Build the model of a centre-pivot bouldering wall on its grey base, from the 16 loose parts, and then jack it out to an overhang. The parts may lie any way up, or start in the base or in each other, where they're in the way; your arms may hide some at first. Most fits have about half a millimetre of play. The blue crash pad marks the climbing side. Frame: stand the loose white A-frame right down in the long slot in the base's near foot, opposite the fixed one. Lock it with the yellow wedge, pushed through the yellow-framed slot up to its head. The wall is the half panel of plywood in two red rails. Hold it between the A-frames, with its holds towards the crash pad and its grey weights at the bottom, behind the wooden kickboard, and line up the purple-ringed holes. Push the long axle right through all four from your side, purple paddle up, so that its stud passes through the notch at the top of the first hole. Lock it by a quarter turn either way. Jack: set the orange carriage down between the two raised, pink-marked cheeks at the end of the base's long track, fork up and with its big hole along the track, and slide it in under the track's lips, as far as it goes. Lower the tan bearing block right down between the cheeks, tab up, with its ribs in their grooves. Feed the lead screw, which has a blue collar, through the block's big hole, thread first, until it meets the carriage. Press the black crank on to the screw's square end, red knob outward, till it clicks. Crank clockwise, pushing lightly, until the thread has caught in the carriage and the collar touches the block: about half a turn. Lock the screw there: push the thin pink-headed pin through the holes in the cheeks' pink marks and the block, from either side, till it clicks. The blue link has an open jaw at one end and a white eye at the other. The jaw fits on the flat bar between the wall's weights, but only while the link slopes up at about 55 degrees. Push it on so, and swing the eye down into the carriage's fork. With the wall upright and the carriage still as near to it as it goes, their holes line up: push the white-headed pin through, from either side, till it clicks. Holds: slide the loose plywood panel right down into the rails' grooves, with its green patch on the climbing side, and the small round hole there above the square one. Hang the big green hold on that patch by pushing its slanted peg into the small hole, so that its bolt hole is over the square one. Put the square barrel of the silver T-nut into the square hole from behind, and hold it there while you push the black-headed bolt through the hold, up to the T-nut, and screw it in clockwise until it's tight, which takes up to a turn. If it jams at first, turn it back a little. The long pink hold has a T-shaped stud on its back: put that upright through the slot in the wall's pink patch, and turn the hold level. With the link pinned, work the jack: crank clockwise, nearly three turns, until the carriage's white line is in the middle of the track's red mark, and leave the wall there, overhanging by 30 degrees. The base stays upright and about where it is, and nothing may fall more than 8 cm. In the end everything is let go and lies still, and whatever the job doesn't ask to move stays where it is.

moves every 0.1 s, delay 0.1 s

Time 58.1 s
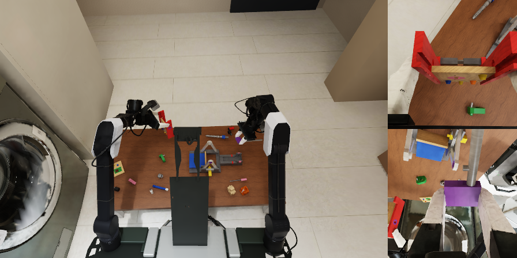C555 R550724388464593488532500405033 L464725424575554538550490414092

L569490481497514499490
L568493476498514499490
L567492475499514499490
L565495470499514499490
L564496468500514499490
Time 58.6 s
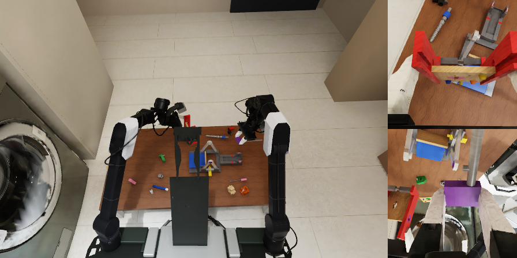C555 R550724388464593488532500405033 L497724412582555517529486405092

L562499464501514499490
L561500463502513498490
L560507464503513497490
L560513466504513496490
L546528480506509495490
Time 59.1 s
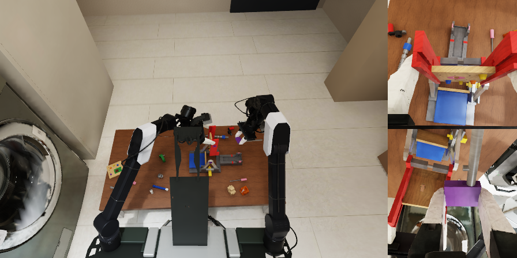C555 R550724388464593488532500405033 L525727394585553501506491401092

L533540493507506493490
L509539503504502496490
L493531509503500497490
L487515510502499498490
L487507507
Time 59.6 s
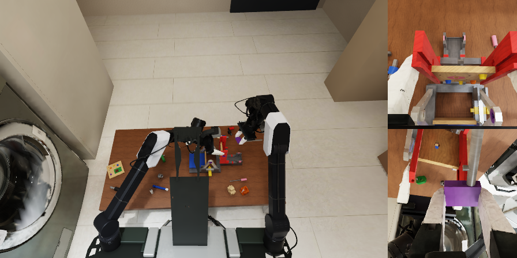C555 R550724388464593488532500405033 L532744393588547499500498400092

L490501503
L491499503
L492500503
L492500503
L494497503
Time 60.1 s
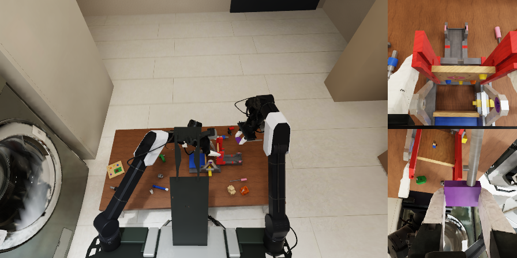C555 R550724388464593488532500405033 L529746393588547499500498400092

L496495503
L498494504
L498494504
L498494504
L498494504
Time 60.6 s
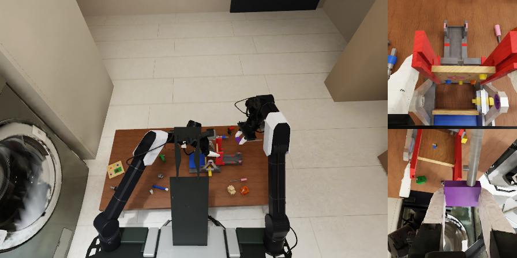C555 R550724388464593488532500405033 L528747393588547499500498400092

L499495503
L499497502
L500498501
hold
hold
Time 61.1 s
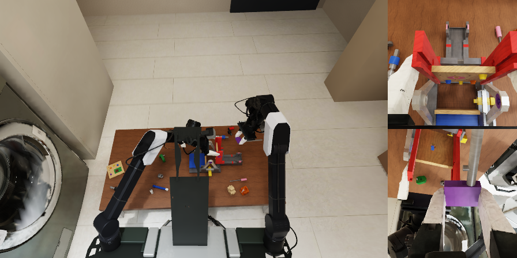C555 R550724388464593488532500405033 L528745393589546500501498400092

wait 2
L497503500
L495505500
L492508499
L491509498
L490509498
L490509499
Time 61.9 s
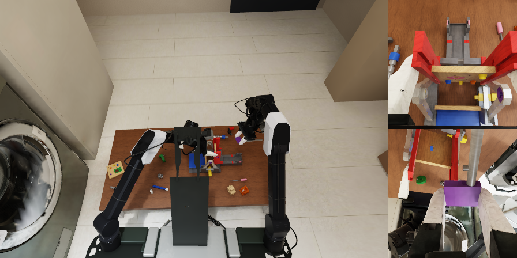C555 R550724388464593488532500405033 L525748393589546500501498400092

L487506499
L485504499
L484502500
L484502500
L489508501
